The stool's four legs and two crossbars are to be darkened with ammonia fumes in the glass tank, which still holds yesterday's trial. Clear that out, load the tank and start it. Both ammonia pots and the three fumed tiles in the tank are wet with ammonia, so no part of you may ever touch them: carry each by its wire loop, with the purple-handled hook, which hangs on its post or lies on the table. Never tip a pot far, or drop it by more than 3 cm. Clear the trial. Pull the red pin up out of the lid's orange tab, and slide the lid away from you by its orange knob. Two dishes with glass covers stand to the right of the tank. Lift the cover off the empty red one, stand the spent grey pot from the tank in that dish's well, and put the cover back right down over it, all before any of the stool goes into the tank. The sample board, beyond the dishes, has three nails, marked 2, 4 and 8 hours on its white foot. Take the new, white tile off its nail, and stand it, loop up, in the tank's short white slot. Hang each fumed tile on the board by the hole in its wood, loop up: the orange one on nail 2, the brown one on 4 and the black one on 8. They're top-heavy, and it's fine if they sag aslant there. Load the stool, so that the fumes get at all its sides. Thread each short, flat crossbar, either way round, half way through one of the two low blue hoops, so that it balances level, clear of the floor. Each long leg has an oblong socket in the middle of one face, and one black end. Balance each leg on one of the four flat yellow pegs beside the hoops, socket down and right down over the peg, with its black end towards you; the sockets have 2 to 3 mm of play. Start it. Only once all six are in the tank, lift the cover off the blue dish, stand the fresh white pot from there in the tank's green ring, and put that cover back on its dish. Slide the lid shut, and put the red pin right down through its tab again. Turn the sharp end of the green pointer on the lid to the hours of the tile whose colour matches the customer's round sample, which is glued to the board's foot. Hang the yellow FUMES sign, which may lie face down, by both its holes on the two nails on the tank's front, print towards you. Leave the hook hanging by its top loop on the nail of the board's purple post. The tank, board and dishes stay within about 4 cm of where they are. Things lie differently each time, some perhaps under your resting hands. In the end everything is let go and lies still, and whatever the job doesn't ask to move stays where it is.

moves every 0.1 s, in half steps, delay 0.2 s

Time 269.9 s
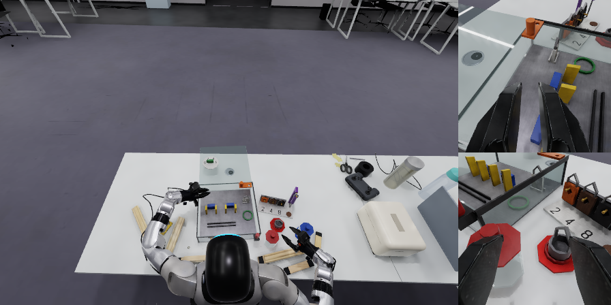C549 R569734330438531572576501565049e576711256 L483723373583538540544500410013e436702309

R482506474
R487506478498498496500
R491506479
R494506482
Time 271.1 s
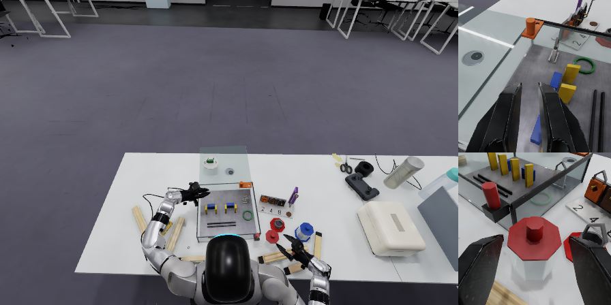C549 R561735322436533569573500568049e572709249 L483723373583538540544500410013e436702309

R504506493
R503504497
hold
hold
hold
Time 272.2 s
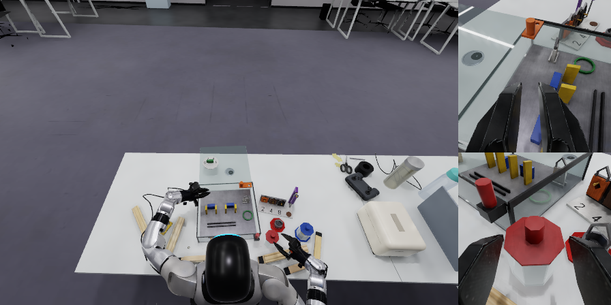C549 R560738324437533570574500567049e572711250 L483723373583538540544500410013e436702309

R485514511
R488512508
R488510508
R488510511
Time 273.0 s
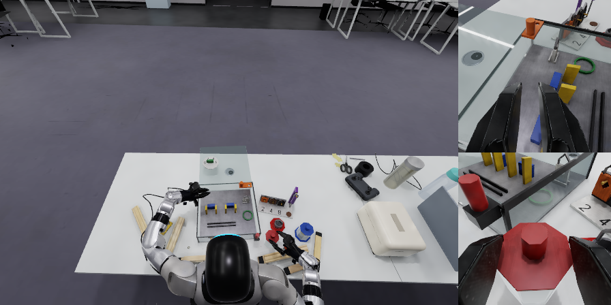C549 R556741329437534570574500567049e572715253 L483723373583538540544500410013e436702309

R495504503
R496502502
hold
hold
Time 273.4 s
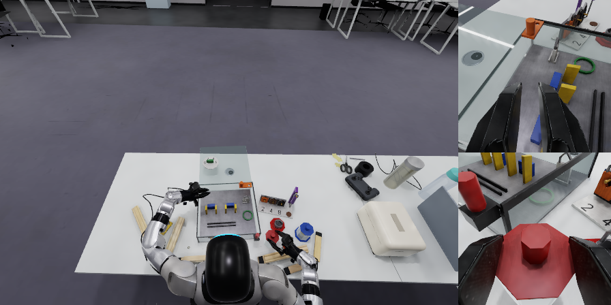C549 R555742330437534570574500567049e572715253 L483723373583538540544500410013e436702309

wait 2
R499502502497500500460
R500500500497500500460
R500500500500500500465
R499496502502500501482
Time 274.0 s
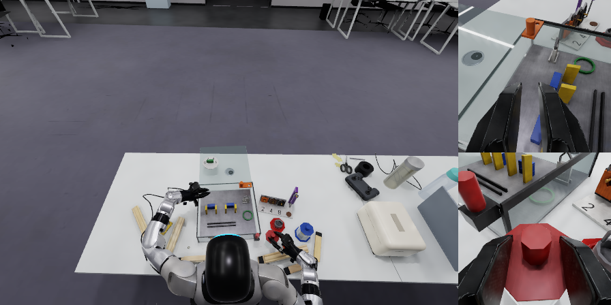C549 R555743330437534569574501567027e572715254 L483723373583538540544500410013e436702309

R499496502502500501482
R500498500500500500482
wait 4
R500474500
R501450498
R500432500
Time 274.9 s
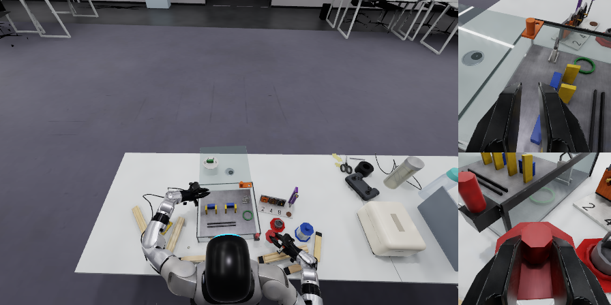C549 R554742330437534569574501567018e572715254 L483723373583538540544500410013e436702309

R502428501
R516434527
R532440551
R545454567
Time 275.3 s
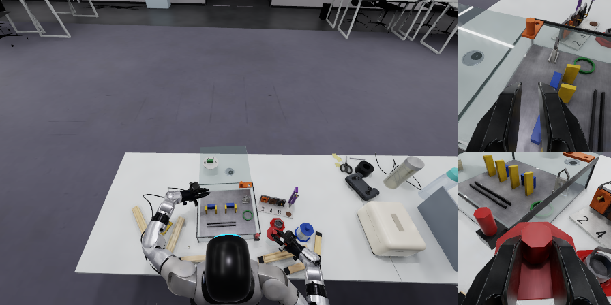C549 R555732330436535569573501568018e575709253 L483723373583538540544500410013e436702309

R552468565499506502490
R544480550499506502490
R544488550
R544492559
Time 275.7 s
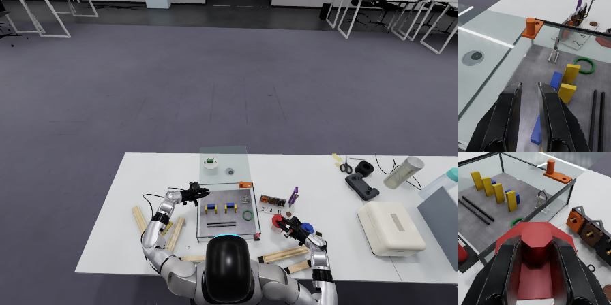C549 R561723341436534569573499568018e581707264 L483723373583538540544500410013e436702309

R536510544
R523536517
R512548502
R506544502
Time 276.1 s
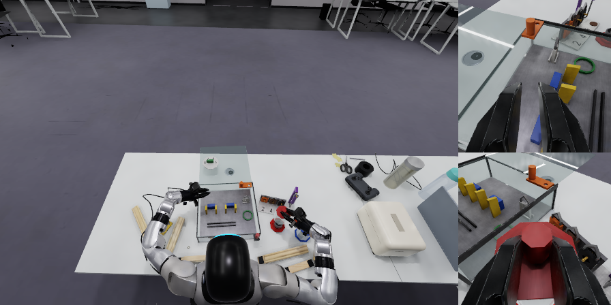C549 R566723349437534570574501567018e584706272 L483723373583538540544500410013e436702309

R505526504
R505524504
R505522504
R505524504
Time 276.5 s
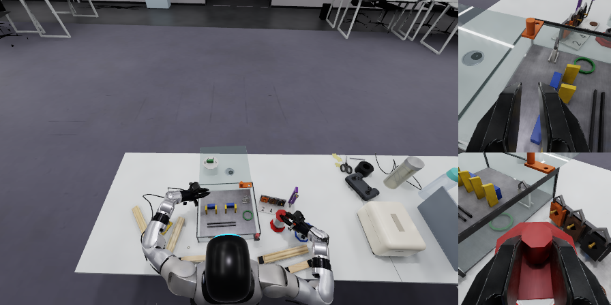C549 R567730349437535569575502567018e582710272 L483723373583538540544500410013e436702309

R505514504
R505510504
R503510503
R503514503
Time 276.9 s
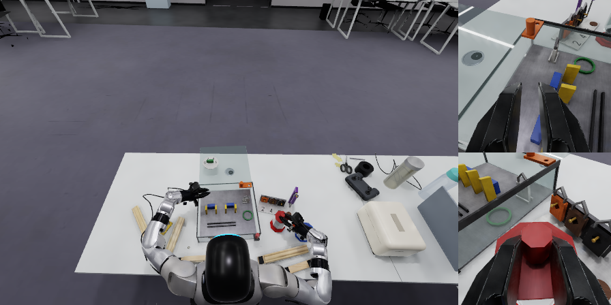C549 R567734349437535569575502567018e582711273 L483723373583538540544500410013e436702309

R503514503
R503514505
R502508504
R502504504
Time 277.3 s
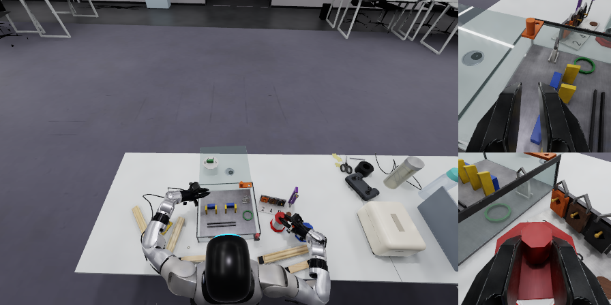C549 R567737349437535570575502567018e581713273 L483723373583538540544500410013e436702309

hold
R503498503
R503498503
R503496503
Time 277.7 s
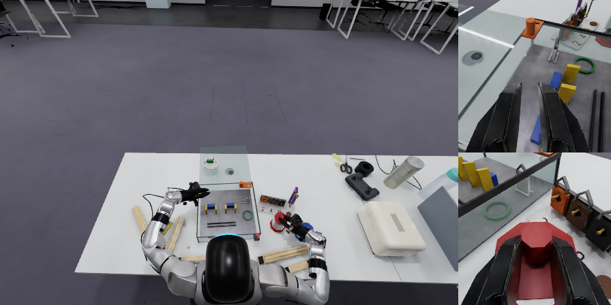C549 R567738349437535569575502567018e581713273 L483723373583538540544500410013e436702309

R503496503
R503498503
R503498503
hold
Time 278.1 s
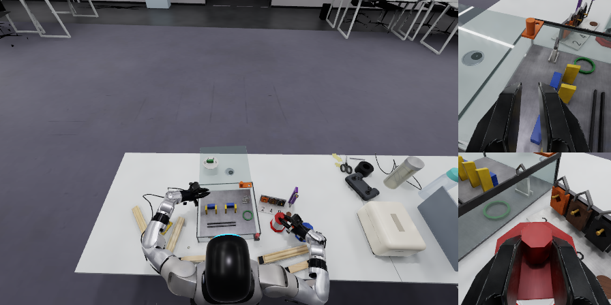C549 R567738349437535569574501567018e581713273 L483723373583538540544500410013e436702309

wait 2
R497502500
R497506500
R497508500
R496510499
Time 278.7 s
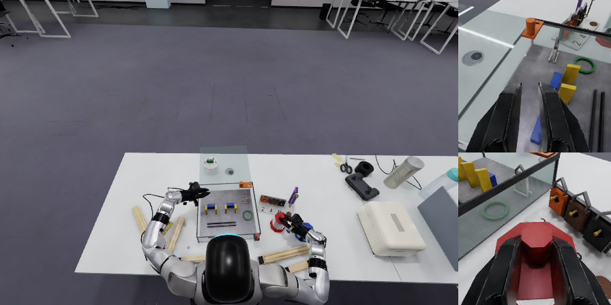C549 R567738349437535570575501567018e580714274 L483723373583538540544500410013e436702309

R496514499
R497516500
R500518500
R498518499
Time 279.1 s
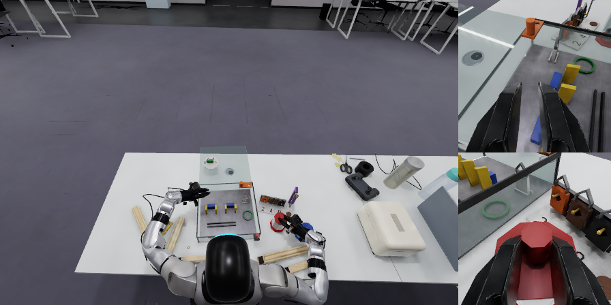C549 R567739349437534570574501567018e580715274 L483723373583538540544500410013e436702309

R498516499
R496510499
R498506499
R497504497
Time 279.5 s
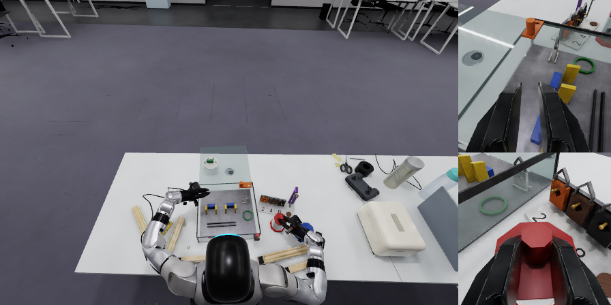C549 R567741349438534570575501566018e579716274 L483723373583538540544500410013e436702309

R498502499
hold
R498502499
R498502499
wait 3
R498500499500500500532
R500500500500500500532
R500500500500500500525
R500502500500500500506
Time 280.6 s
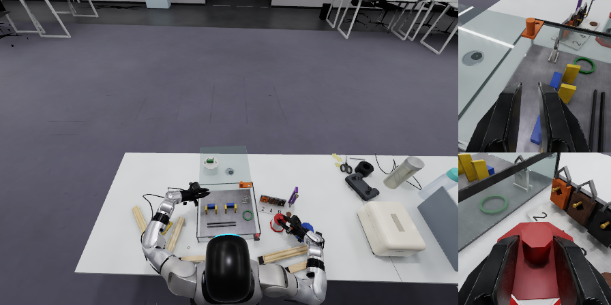C549 R567742349437534570575501567034e579716274 L483723373583538540544500410013e436702309

hold
hold
hold
hold
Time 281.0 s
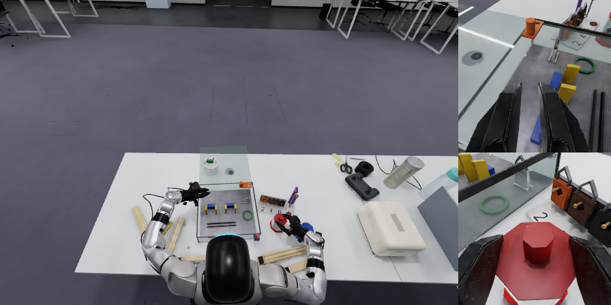C549 R567742349437534570574501567049e579715274 L483723373583538540544500410013e436702309

hold
R512486486
R525474471
R534460463
R536454465
R523466480
R511480493
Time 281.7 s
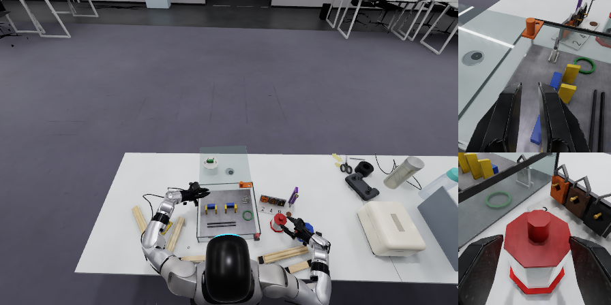C549 R571739344437536569575501567049e581713271 L483723373583538540544500410013e436702309

R503490500
R503494500
R503496500
R503496500
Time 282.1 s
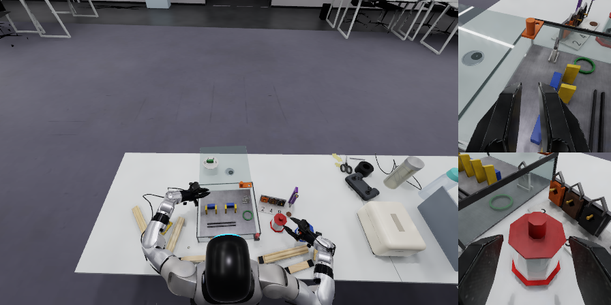C549 R573736342437534570574501567049e581711269 L483723373583538540544500410013e436702309

hold
hold
hold
hold
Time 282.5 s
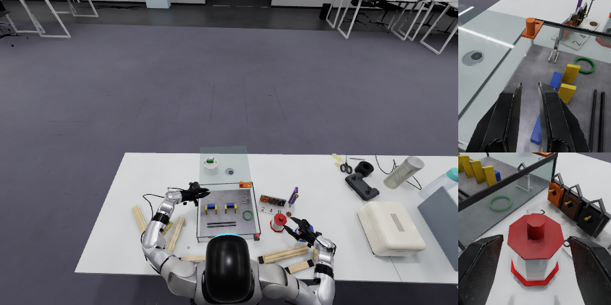C549 R573735342437534570575500567049e581710268 L483723373583538540544500410013e436702309

R501510483496498483500
R503520469492494469500
R503520460491490458500
R503516460494486458500
R503514460494484458500
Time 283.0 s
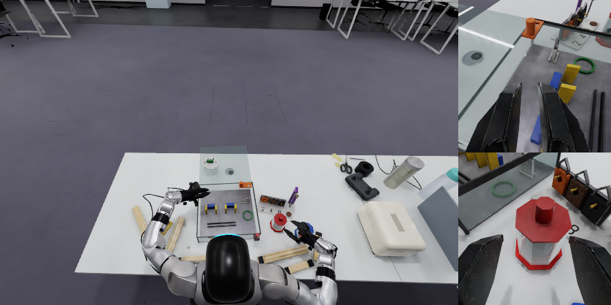C549 R574738338440544567573496568049e582708265 L483723373583538540544500410013e436702309

R504512461494482458500
R507510461493480459500
R507510458493478459500
R508510460491476461500
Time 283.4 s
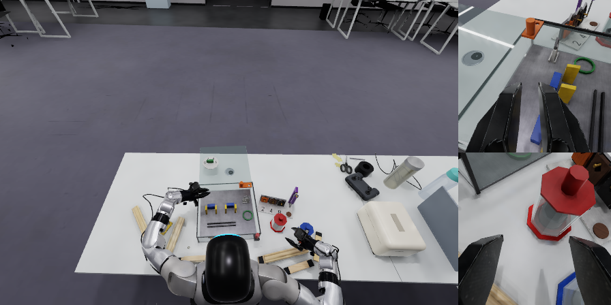C549 R574741330447562558563483576049e582702261 L483723373583538540544500410013e436702309

R507510458490474462500
R508510457489472467500
R509512455488472468500
R509512455486470470500
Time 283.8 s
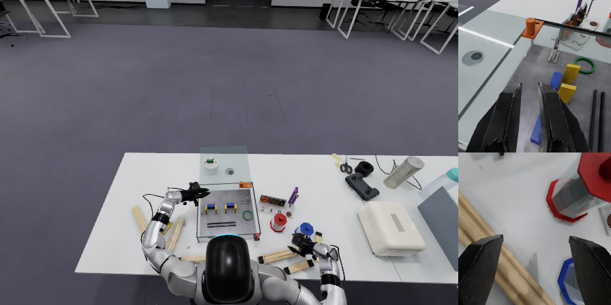C549 R575742322454577545545476586049e582696258 L483723373583538540544500410013e436702309

R509512455486468470500
R509514455485468471500
R511514454484466473500
R509516452483466477500
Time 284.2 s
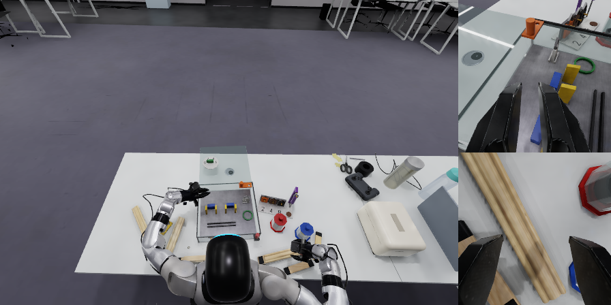C549 R575744314461587530524478595049e582692257 L483723373583538540544500410013e436702309

R509516452481466479500
R509512468488478487500
R509510471488480490500
R510510469489480491500
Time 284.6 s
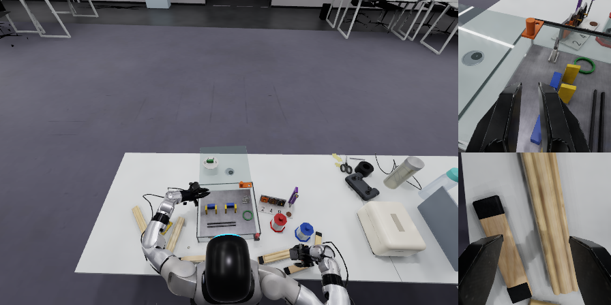C549 R576746307469594513500486599049e582690257 L483723373583538540544500410013e436702309

R510512467487480491500
R508510475490488494500
R505510478491490495500
R507510477491490495500
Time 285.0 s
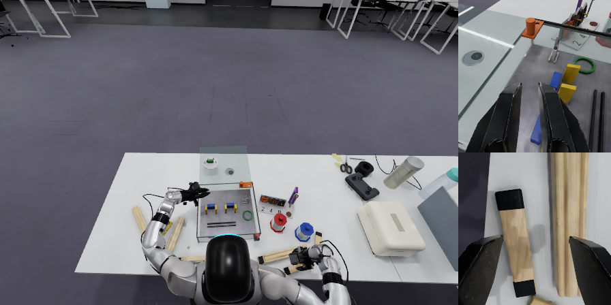C549 R576747303472596504486492599049e582689258 L483723373583538540544500410013e436702309

R508510475491488495500
R508510475490488497500
R506510474488488495500
R505508478490494497500
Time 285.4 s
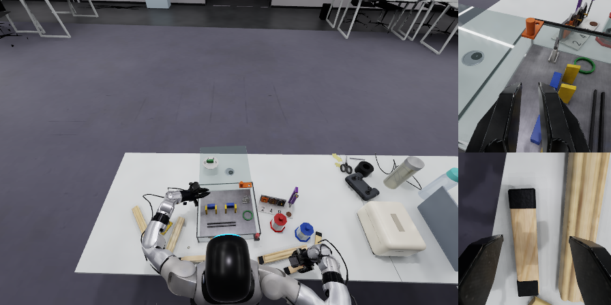C549 R577748301474597498478496597049e582688258 L483723373583538540544500410013e436702309

R505506485494498498500
R505506491
R504506493
R504506493
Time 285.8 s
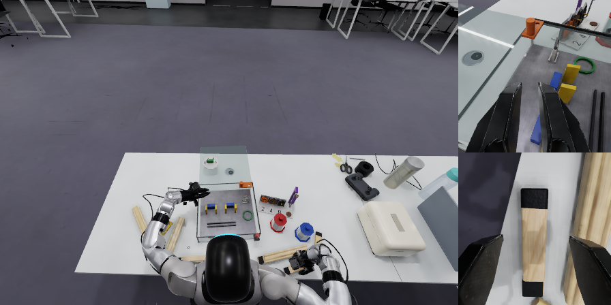C549 R577748299476597494473500596049e583688259 L483723373583538540544500410013e436702309

R505504494
R505504494
R504502495
hold
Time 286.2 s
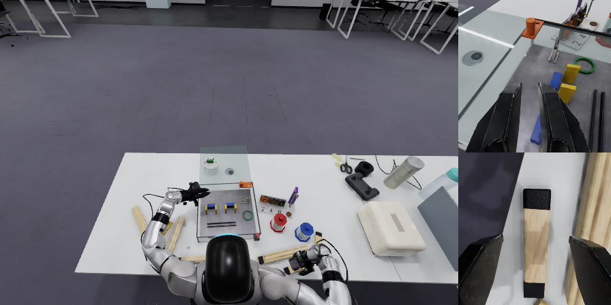C549 R577748298476597493473501596049e583688259 L483723373583538540544500410013e436702309

hold
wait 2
R494520500
R492536501
R493532499
